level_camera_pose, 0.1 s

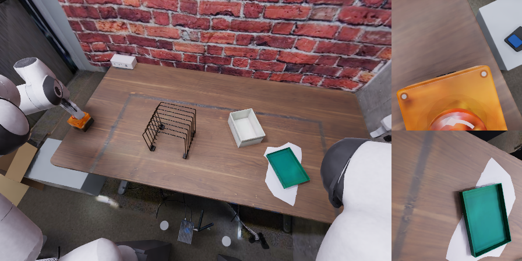R 606 516 281, -44 90 -4, -89 -45 -8, 78. L -570 689 504, 0 100 0, -81 0 59, 68. Camera 791, 0 86 51, 100 0 0
R652629320456590496411455492078 L358672376500600500419500559068

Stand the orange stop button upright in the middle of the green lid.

R652629320456590496411456492078 L357674376501600500419500559068
